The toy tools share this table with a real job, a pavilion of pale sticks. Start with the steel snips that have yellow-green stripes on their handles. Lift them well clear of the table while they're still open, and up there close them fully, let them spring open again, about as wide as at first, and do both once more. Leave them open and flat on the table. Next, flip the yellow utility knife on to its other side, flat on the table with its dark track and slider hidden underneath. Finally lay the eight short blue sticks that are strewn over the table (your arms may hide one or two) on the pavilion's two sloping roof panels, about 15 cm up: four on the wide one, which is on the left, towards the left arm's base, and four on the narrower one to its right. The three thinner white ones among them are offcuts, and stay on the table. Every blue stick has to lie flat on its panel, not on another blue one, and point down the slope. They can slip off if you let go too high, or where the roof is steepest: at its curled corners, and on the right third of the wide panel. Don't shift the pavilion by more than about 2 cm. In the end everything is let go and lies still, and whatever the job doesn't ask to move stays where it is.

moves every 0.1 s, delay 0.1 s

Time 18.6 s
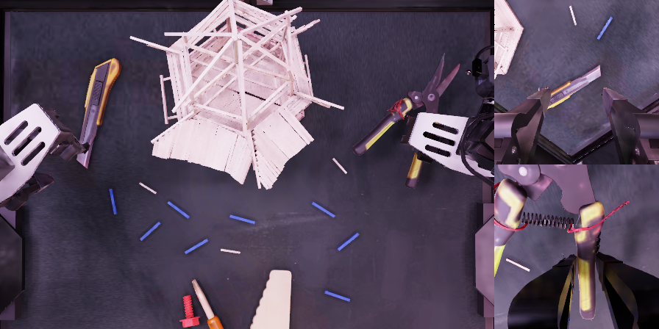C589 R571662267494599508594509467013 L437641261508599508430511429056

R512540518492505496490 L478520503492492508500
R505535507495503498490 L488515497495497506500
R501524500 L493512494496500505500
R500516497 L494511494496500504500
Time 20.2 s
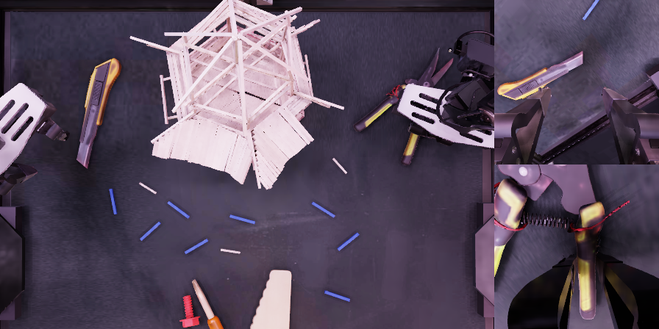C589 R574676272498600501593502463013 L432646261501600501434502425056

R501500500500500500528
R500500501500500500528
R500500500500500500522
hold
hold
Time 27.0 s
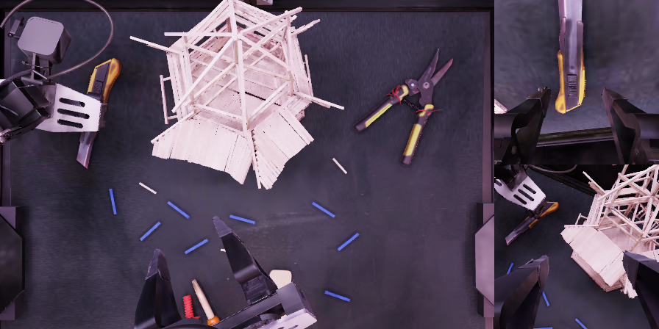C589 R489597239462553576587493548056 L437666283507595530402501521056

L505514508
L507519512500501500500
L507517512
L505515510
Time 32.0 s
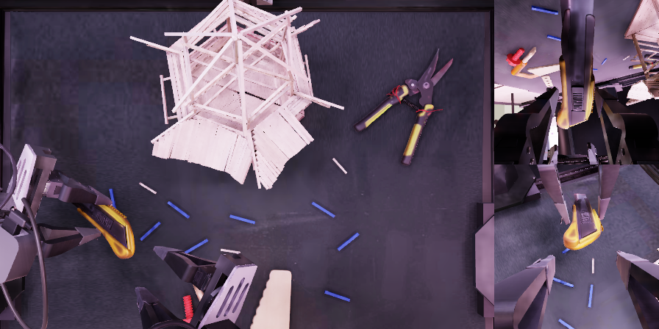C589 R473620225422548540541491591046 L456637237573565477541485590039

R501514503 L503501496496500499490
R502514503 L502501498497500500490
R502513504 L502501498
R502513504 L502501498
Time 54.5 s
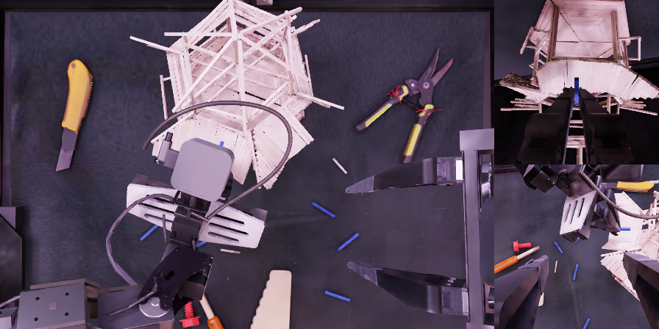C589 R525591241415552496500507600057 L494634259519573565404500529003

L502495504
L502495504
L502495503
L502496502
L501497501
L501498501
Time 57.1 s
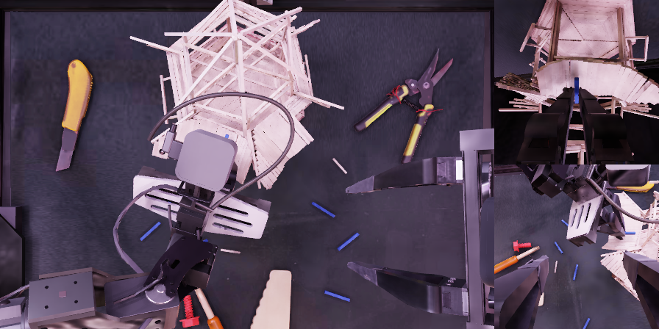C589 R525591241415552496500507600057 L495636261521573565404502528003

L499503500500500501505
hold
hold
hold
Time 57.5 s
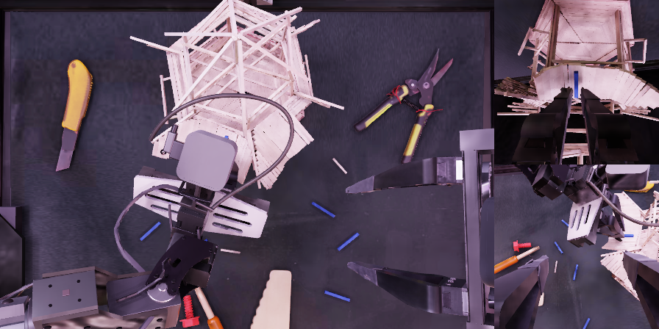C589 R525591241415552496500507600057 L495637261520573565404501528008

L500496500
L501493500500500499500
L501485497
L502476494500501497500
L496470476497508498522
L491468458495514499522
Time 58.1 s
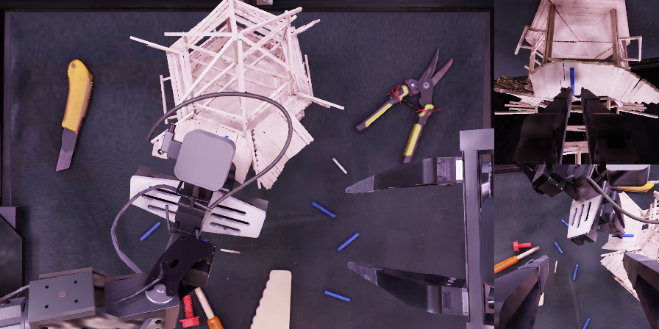C589 R525591241415552496500507600057 L494635261519573565404499529012

L486486444492522502513
L483507438490527505500
L483532444489529506500
L484547450489529506500
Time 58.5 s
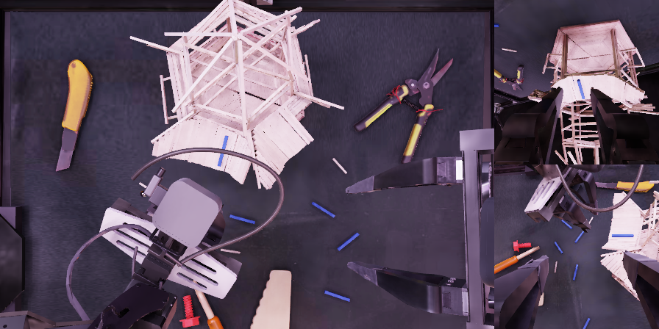C589 R525591241415552496500507600057 L489634244530580552415498552029

L486559452490529506500
L485563452490530507500
L488560458492526506500
L490557465493520506500
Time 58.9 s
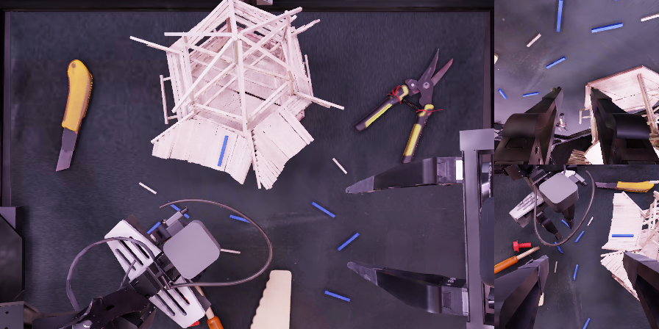C589 R525591241415552496500507600057 L483656228537588528441499581029

L494541477495512504500
L496529485497506502500
L499515492
L499508494
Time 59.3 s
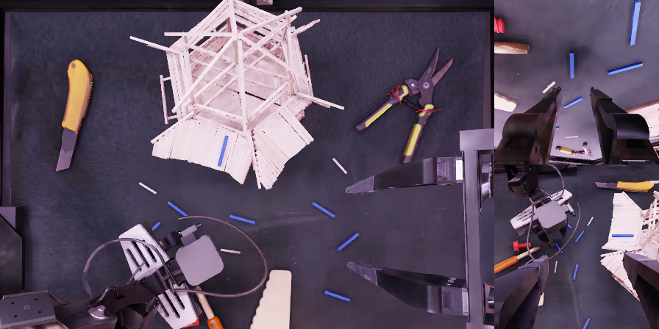C589 R525591241415552496500507600057 L481667223537591522449500586029

L499503494
L499503494
L500502494
L500502494
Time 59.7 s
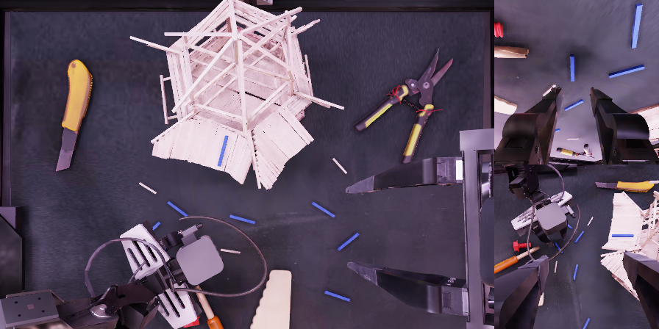C589 R525591241415552496500507600057 L481667223537591521450500586029

L500502495
L500501497
hold
hold
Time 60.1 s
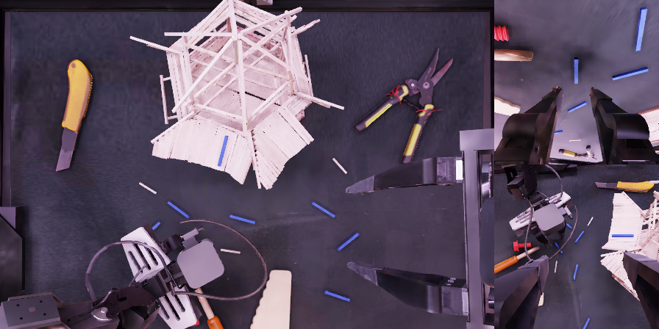C589 R525591241415552496500507600057 L481668222537591521450500587029

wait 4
L500504501
L500508501
L500515501
L499519502
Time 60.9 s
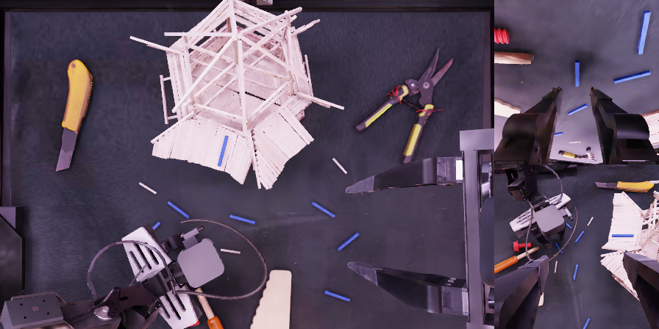C589 R525591241415552496500507600057 L481670222537591520450501587029

L500517502
L499515503
L499511502
L499508502
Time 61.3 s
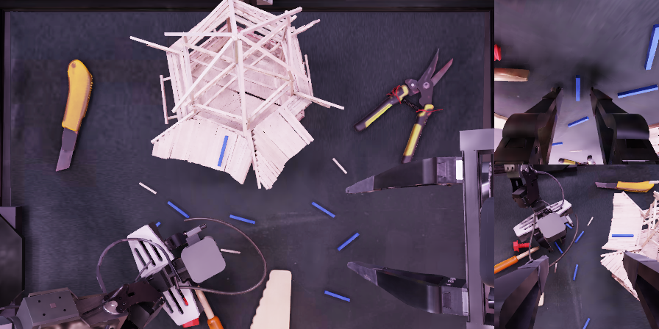C589 R525591241415552496500507600057 L481675221537591520450501587029

L499504502
L498504502
L498503502
L498503502
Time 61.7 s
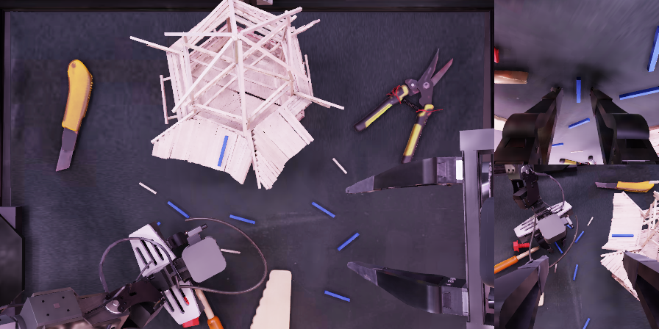C589 R525591241415552496500507600057 L482676222538590520451501587029

L498503502
L498503502
L498503502
L498503502
L498503502
L498503502
L498503502
L498503502
L498503502
L498503502
L498503502
L498503502500500501476
L498503502500500501476
L498503500500499501486
L498500499
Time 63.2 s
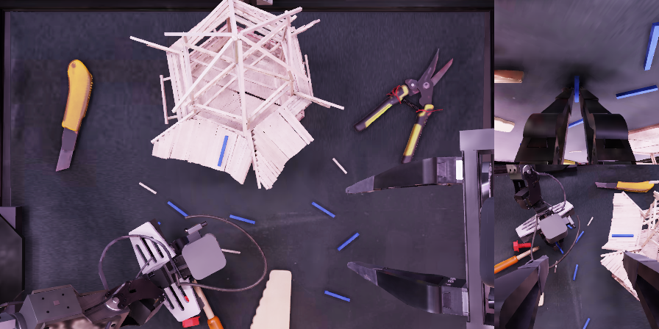C589 R525591241415552496500507600057 L482676223537590521451501587004

L498500499
L498500499
L498500499
L499497499
L501494499500501500500
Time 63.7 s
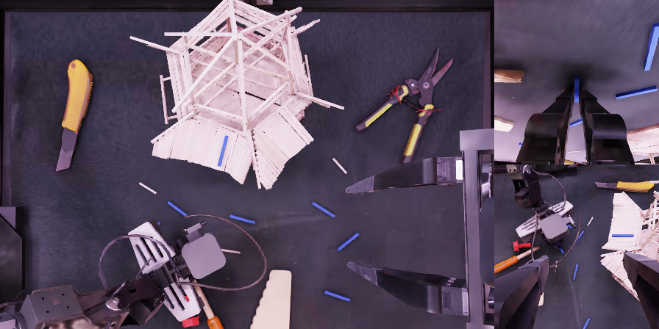C589 R525591241415552496500507600057 L482676223537590521450501587003

L503487498500501499500
L506480498500500497500
L509463502500498495500
L511450505501496494500
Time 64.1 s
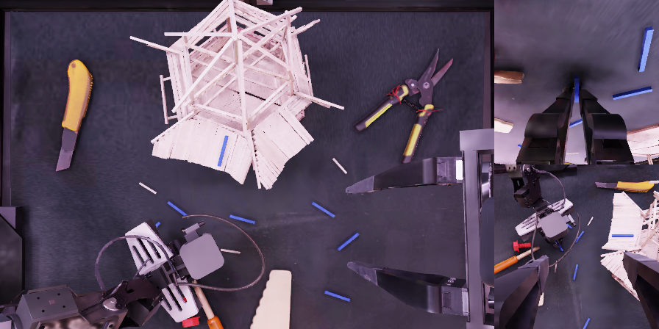C589 R525591241415552496500507600057 L480674223536591521449500586003

L512436517503487493500
L511429528505480492500
L511424535506475492500
L511422540508474491500
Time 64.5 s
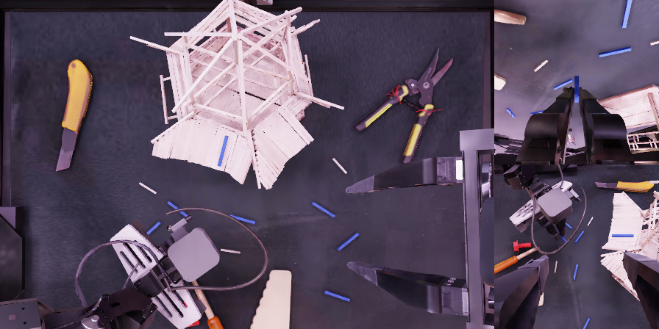C589 R525591241415552496500507600057 L483654230535588532433499574003

L511424543509473491500
L513425543509473491500
L515442550510474492500
L516460557510474492500
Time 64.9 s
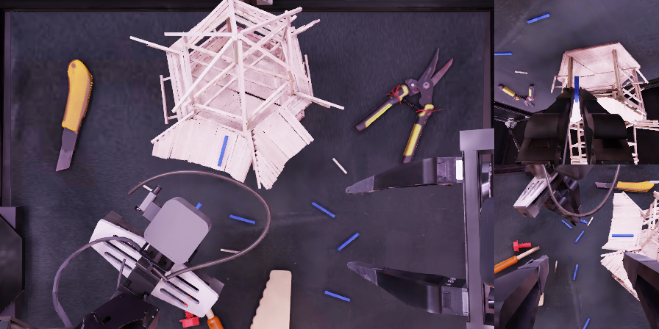C589 R525591241415552496500507600057 L486634242529582549415499553003

L516486555509479495500
L514500550507483496500
L510507533505490497500
L508507521504495497500
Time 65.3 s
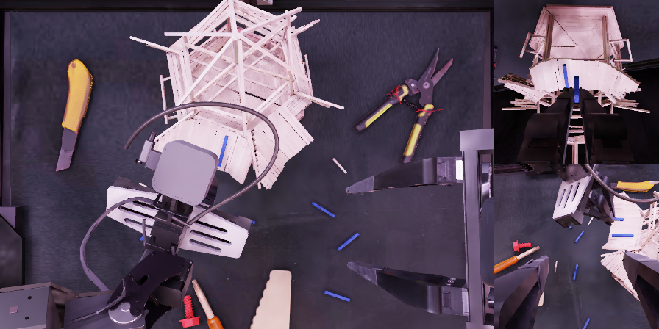C589 R525591241415552496500507600057 L490633259518576562404499529003

L506504512502499498500
L504503509
L501501508
L500499507
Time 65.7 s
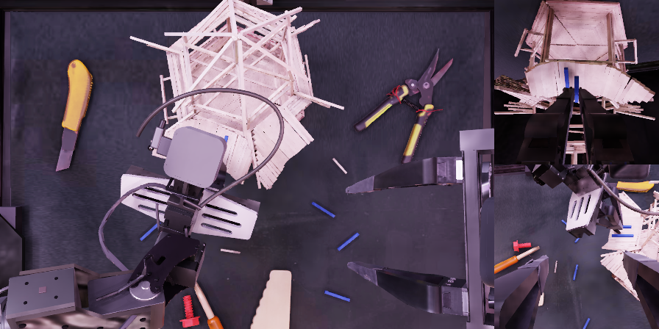C589 R525591241415552496500507600057 L492636261519576563404501529003

L499497506
L499495506
L499495506
L499495506
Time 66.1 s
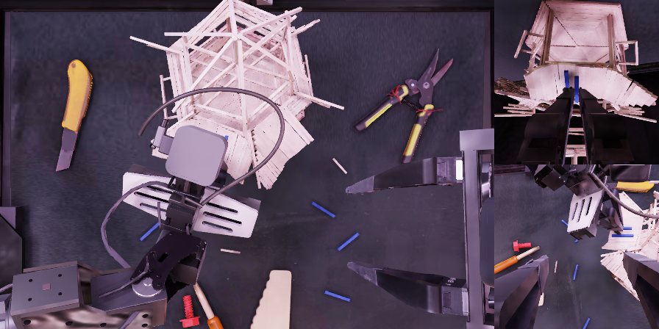C589 R525591241415552496500507600057 L492637261519575563404500529003

L499495504
L499496502
L500497501
L500497501
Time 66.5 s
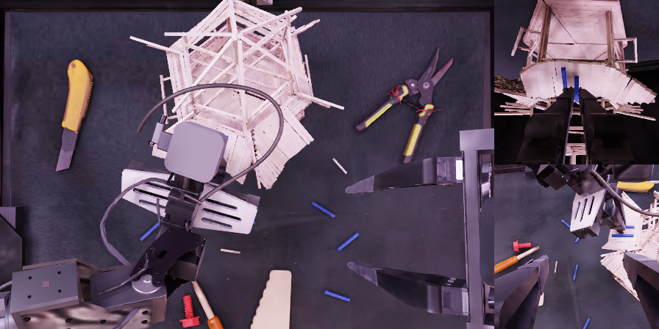C589 R525591241415552496500507600057 L492636262519575563404500529003

L500497501
L500497500
L500497500
L500497500
L500498500
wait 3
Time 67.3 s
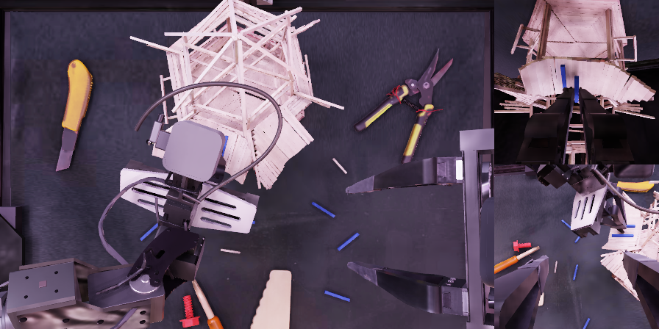C589 R525591241415552496500507600057 L492636262519575564404501528003

hold
L501503500
L501505501
L501505501500500500506
L500505501500500501506
L499505501500500501505
L499505500
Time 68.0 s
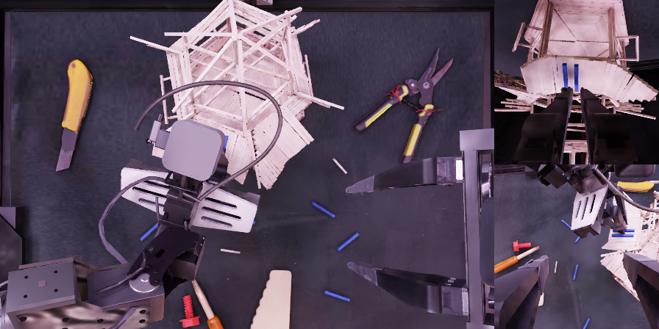C589 R525591241415552496500507600057 L492636263520575564404502528008

L499505500
L500505500
L500502500
L501498500
L500490497500500499500
L501481494
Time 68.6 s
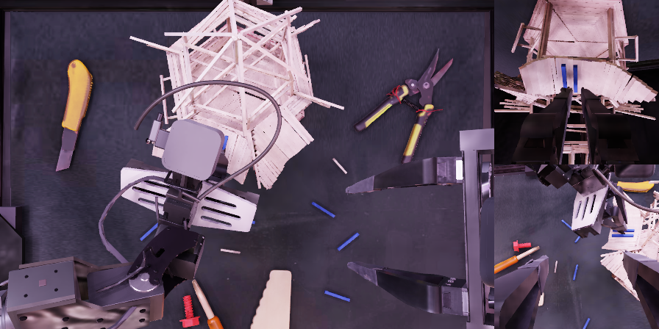C589 R525591241415552496500507600057 L492636263520575564404501528008

L494475479498505499521
L487473465496509501521
L477489450493516503513
L469508444491519505500
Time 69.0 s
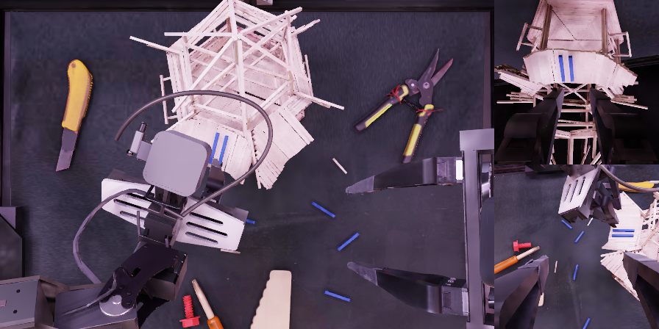C589 R525591241415552496500507600057 L487629255523577559407500535028

L465530451491520505500
L464546458491521505500
L465554465491520506500
L466556467492520506500
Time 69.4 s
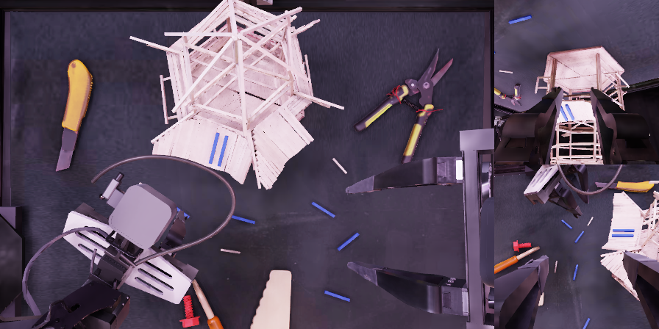C589 R525591241415552496500507600057 L476640242529584546416500554029

L467558469492519506500
L467560469492518506500
L476556476494513505500
L484552483496510504500
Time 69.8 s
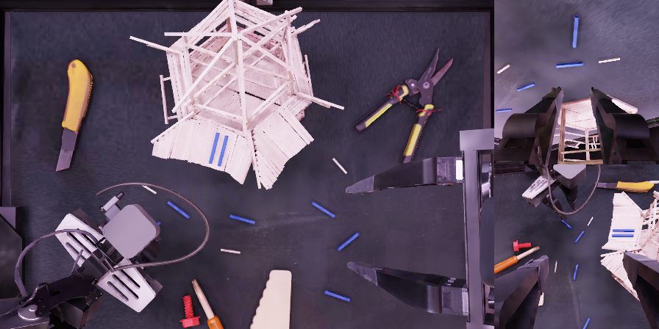C589 R525591241415552496500507600057 L465659232532589532429501570029

L491545490498506503500
L495536493499503502500
L496527495500502502500
L497521496500502503500
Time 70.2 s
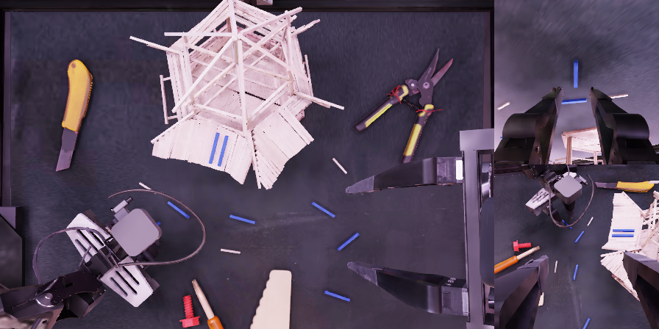C589 R525591241415552496500507600057 L462672230533590528432502574029

L496516496500502503500
L496513497
L496510497
L496508497
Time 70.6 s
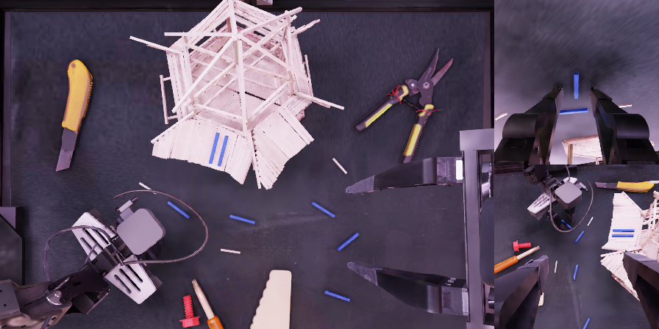C589 R525591241415552496500507600057 L463675230533590528433502574029

L496506497
L496506497
L496506497
L496505497
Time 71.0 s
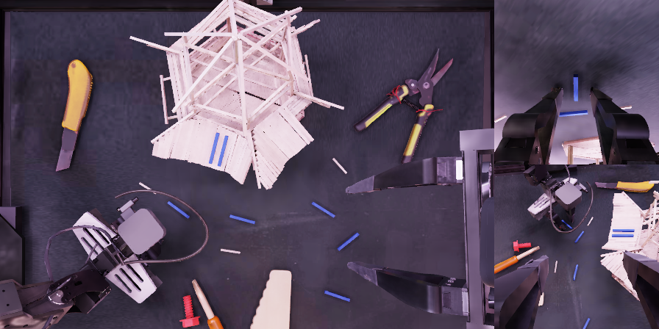C589 R525591241415552496500507600057 L462676229533590528433501575029

L497504497
L498503497
L498503497
L498503497
L498503497
L498503497
L498503497
L498503497
L498503497
L498503497
L498503497
L498503497
L498503497
L498503497
L498503497
L498503497500501501476
L498503497500501501476
L498503496499500501486
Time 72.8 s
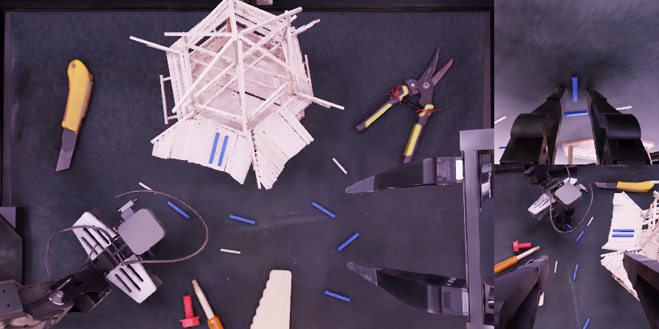C589 R525591241415552496500507600057 L462676230533590528434500575012

L499503496
L499503497
L499503497
L499503497
L500501497
L501498498500501500500
